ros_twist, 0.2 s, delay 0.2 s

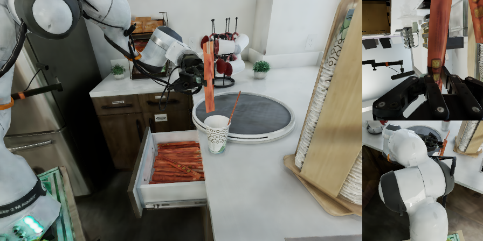R 570 -187 273, -31 -94 -12, 94 -33 11, 20. Camera 197 -593 459, 47 73 -50, 81 -58 -7

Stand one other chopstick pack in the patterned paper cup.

twist: {linear: {x: 0.000, y: 0.000, z: 0.000}, angular: {x: 0.00, y: 0.00, z: 0.00}}
gripper: {position: 0.000}
